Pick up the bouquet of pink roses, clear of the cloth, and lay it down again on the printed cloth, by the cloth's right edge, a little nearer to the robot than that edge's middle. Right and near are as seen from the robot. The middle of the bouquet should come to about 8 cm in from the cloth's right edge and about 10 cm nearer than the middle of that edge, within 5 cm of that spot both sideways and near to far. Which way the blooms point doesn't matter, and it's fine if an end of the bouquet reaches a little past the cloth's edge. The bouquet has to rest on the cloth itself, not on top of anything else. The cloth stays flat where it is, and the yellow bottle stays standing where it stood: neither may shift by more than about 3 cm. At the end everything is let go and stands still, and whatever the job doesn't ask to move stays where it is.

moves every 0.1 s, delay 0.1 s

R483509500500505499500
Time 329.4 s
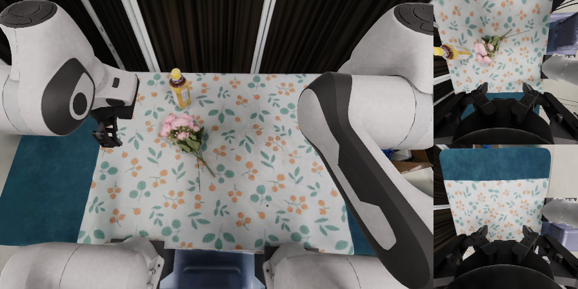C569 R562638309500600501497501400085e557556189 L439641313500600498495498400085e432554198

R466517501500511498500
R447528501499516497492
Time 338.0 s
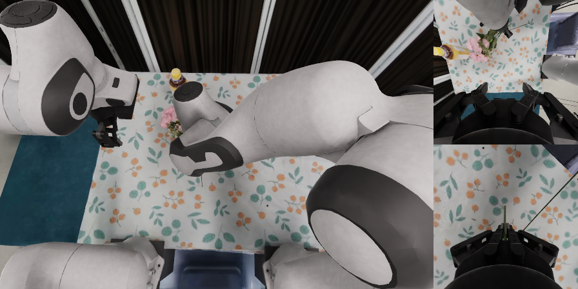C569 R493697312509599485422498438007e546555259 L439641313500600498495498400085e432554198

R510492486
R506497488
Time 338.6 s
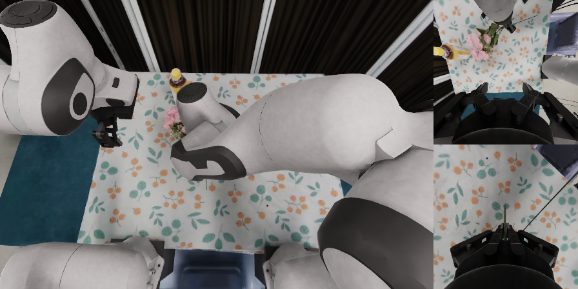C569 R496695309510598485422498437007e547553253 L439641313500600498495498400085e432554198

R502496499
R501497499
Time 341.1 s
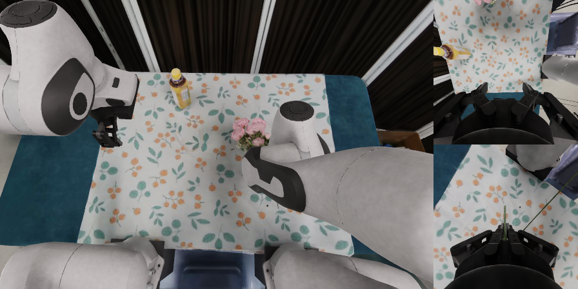C569 R552694293507598481414497448007e551547225 L439641313500600498495498400085e432554198

R575496483503503498494
R574496483503503498494
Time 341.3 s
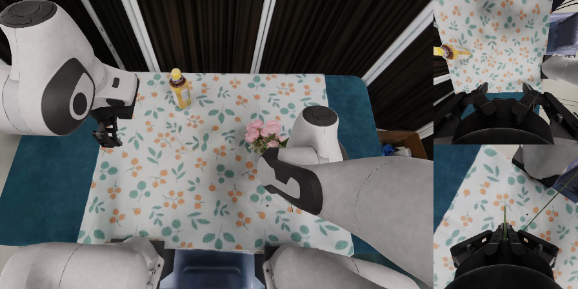C569 R562694291506598482413496451007e552547222 L439641313500600498495498400085e432554198

R574497483503503498494
R574498483502503498494
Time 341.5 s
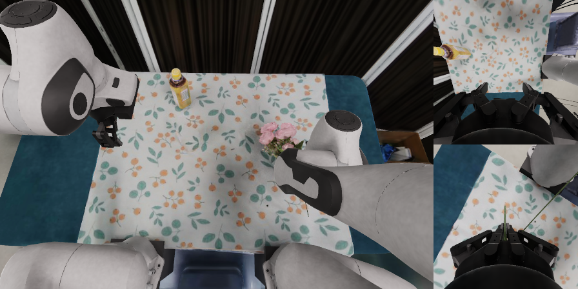C569 R573694288506598482412497453007e552547221 L439641313500600498495498400085e432554198

R569508483502503498494
R565518484502503498494
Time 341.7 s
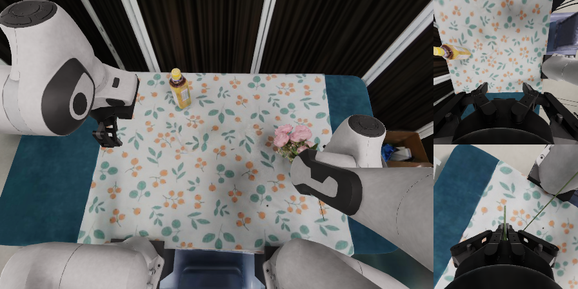C569 R584694285506598482411497455007e553547221 L439641313500600498495498400085e432554198

R548531488
R532541492
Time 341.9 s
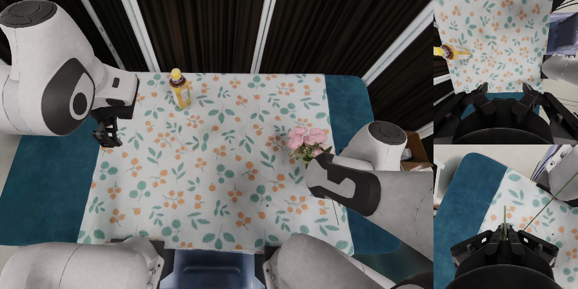C569 R594695282507598484410500456007e554547223 L439641313500600498495498400085e432554198

R516543497
R507540501
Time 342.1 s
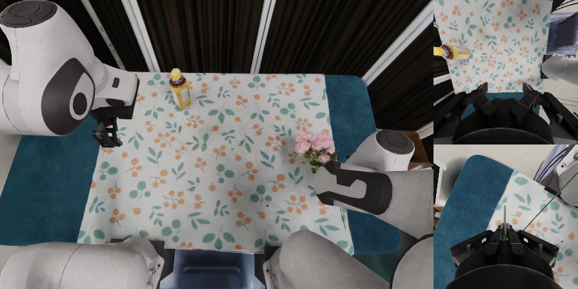C569 R599700280508598485410501456007e559547229 L439641313500600498495498400085e432554198

R504532506
R504525508
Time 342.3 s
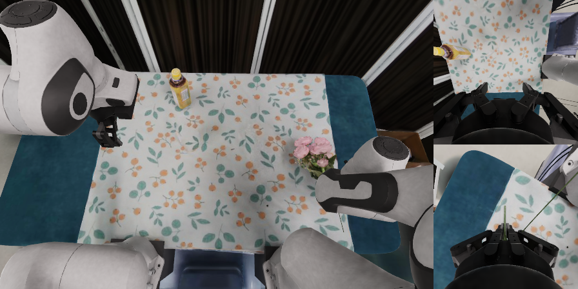C569 R600705279507598484410499456007e565548235 L439641313500600498495498400085e432554198

R504519509
R504515508
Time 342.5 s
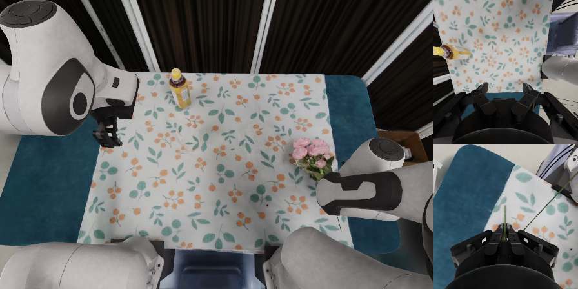C569 R599708279507598483410499456007e569549240 L439641313500600498495498400085e432554198

R504511507
R504508506
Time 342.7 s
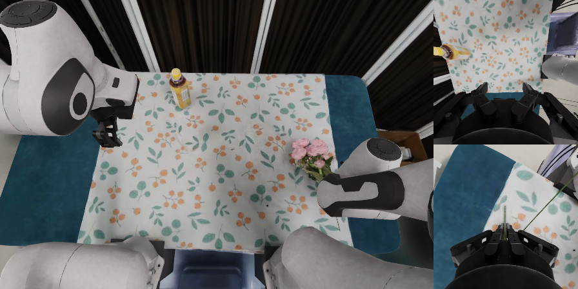C569 R599710279507598483410498456007e571549242 L439641313500600498495498400085e432554198

R505505506
R505504505
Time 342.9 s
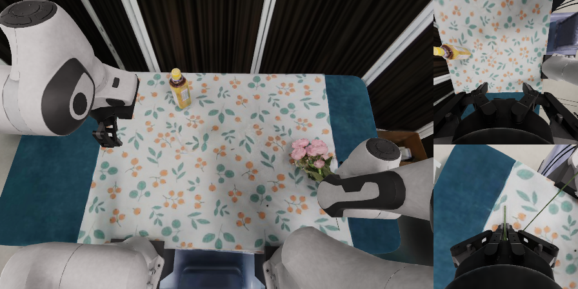C569 R599710280507598483410498456007e572550243 L439641313500600498495498400085e432554198

R504504505
R503504504
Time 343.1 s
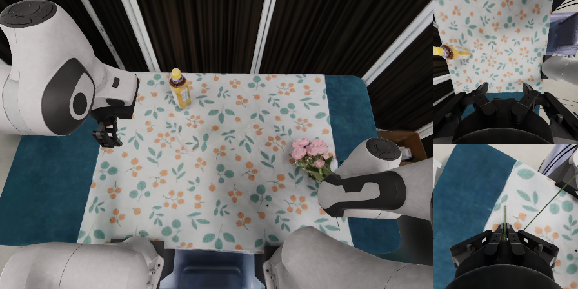C569 R600710280507598483410499456007e572550243 L439641313500600498495498400085e432554198

R502504503
R501503502
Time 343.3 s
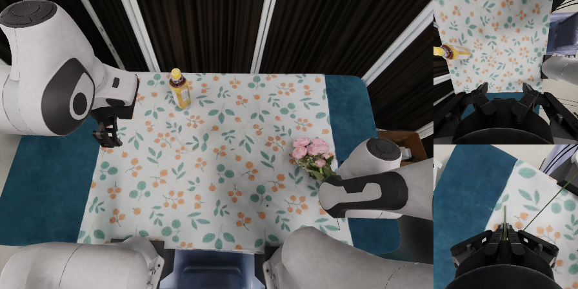C569 R600711281507598484410499456007e573550243 L439641313500600498495498400085e432554198

hold
hold
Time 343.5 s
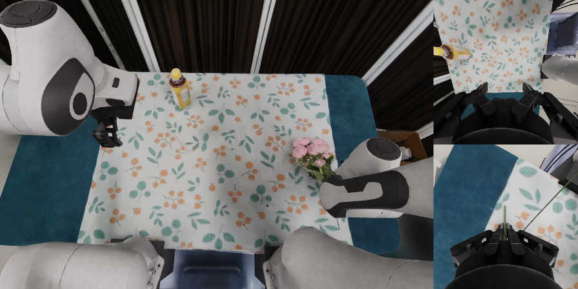C569 R601711281507598484410499456007e574550244 L439641313500600498495498400085e432554198

hold
hold
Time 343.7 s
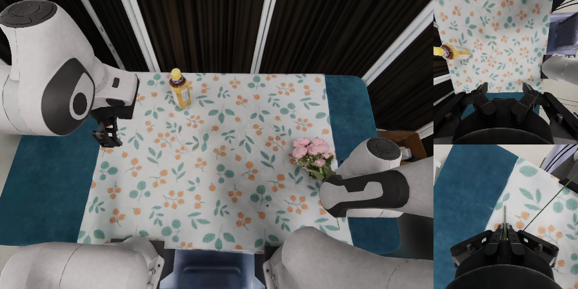C569 R601712281507598484410499457007e575551245 L439641313500600498495498400085e432554198

R500498499500500499540
R500498499500500499540
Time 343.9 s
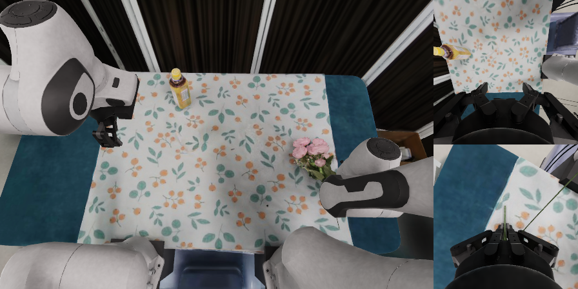C569 R601712281507598484410499456007e575551245 L439641313500600498495498400085e432554198

R500496499500500500540
R500494499500500500540
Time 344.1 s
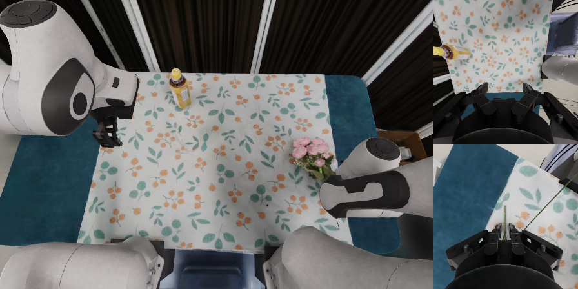C569 R601712281507598484410499457025e575551245 L439641313500600498495498400085e432554198

R500479499500500500540
R500464500500500500540
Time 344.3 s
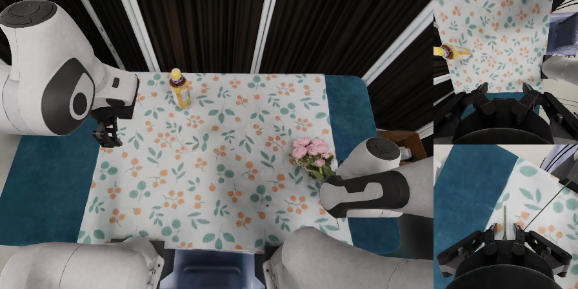C569 R601712281506598484410499457048e574550244 L439641313500600498495498400085e432554198

R499444499500498499531
R495428498500498498520
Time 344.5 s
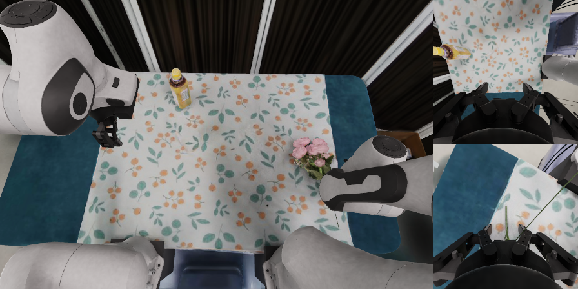C569 R602709282505598483409497458071e571549242 L439641313500600498495498400085e432554198

R491419497501497498508
R488416495502498498500
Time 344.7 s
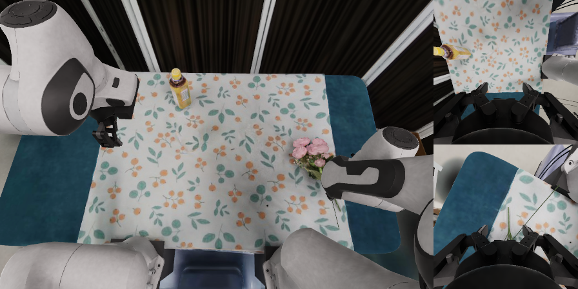C569 R604700282506598481409497458085e563548233 L439641313500600498495498400085e432554198

R487439494503498500500
R486464493503498501500
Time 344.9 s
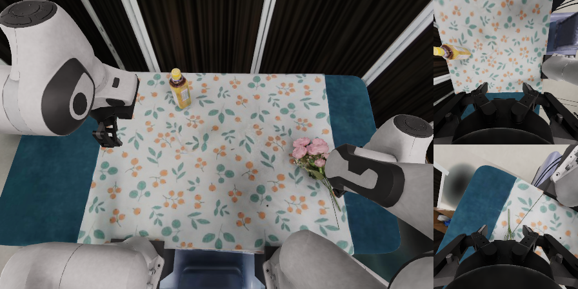C569 R604688283509598481409500458085e553547221 L439641313500600498495498400085e432554198

R485487494503498503500
R483500493501498504500
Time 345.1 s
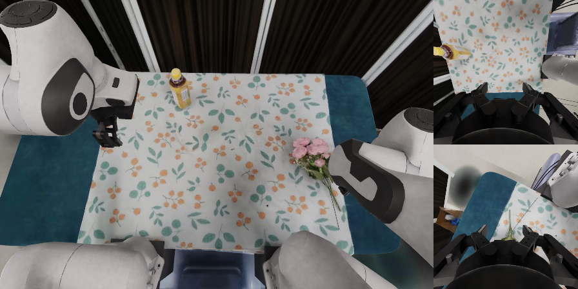C569 R605681283511598483409503458085e548549213 L439641313500600498495498400085e432554198

R483504494500498505500
R484503496500498505500
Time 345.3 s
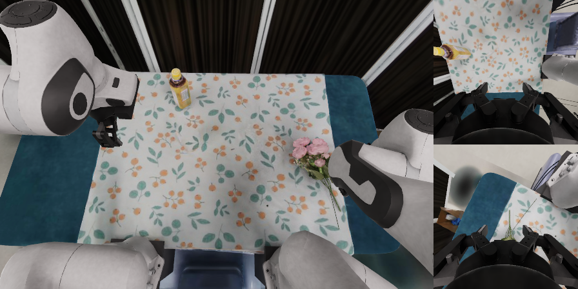C569 R604681282511598483410502457085e547549211 L439641313500600498495498400085e432554198

R487501497501499504500
R492499498
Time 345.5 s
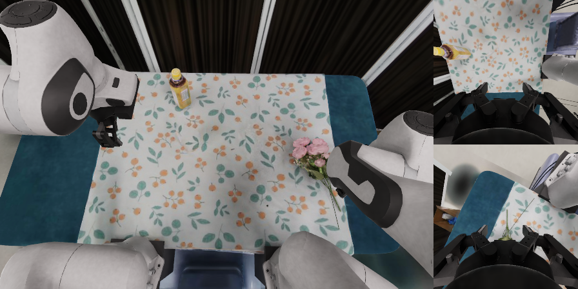C569 R602682281508598483410500457085e547549211 L439641313500600498495498400085e432554198

R497497499
R499497499
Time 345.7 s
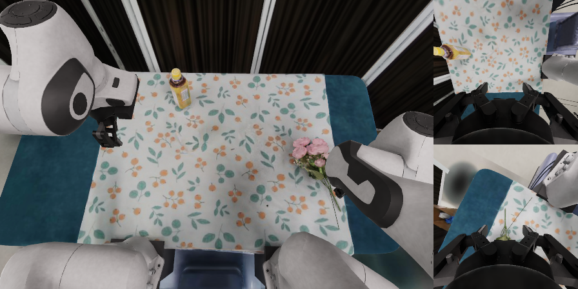C569 R601682281507598483410499456085e547549211 L439641313500600498495498400085e432554198

R500497499
hold
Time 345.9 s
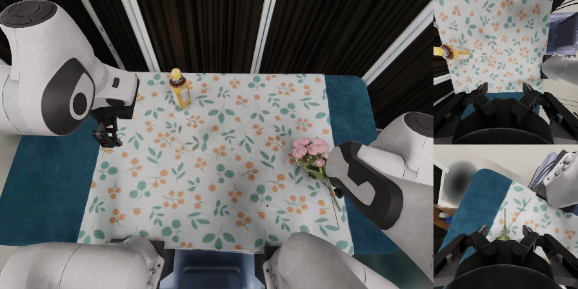C569 R600682281507598483410499456085e547549210 L439641313500600498495498400085e432554198

hold
hold
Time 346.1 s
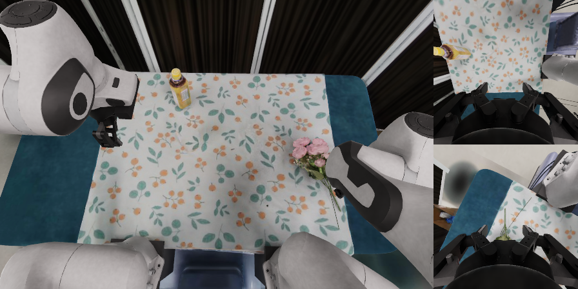C569 R600681281507598484410499456085e546550209 L439641313500600498495498400085e432554198

hold
hold
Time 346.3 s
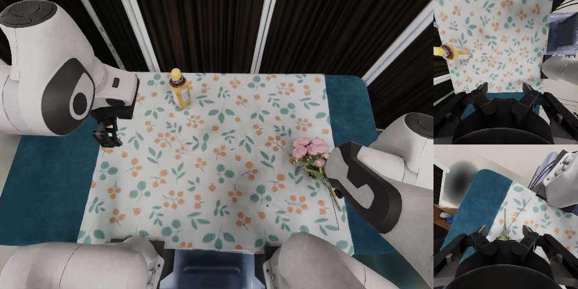C569 R600681281507598484410499456085e546550209 L439641313500600498495498400085e432554198

hold
hold
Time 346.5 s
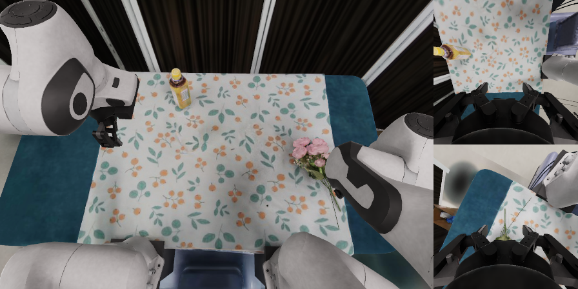C569 R600681281507598484410499456085e546550209 L439641313500600498495498400085e432554198

hold
hold
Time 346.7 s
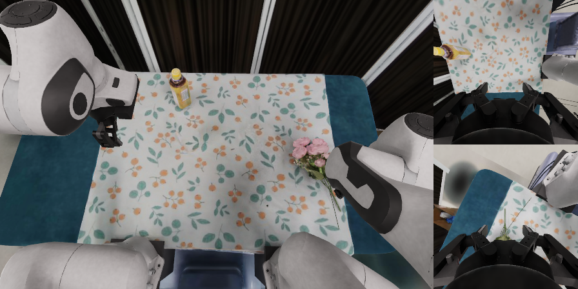C569 R600681281507598484410499456085e546550209 L439641313500600498495498400085e432554198

hold
hold
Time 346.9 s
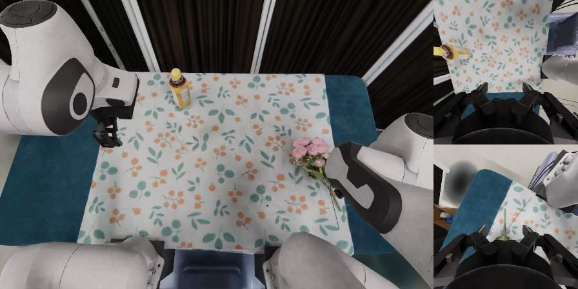C569 R600681281507598484410499456085e546550209 L439641313500600498495498400085e432554198

hold
hold
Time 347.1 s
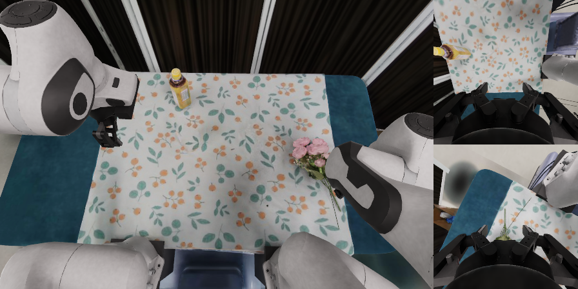C569 R600681281507598484410499456085e546550209 L439641313500600498495498400085e432554198

hold
hold
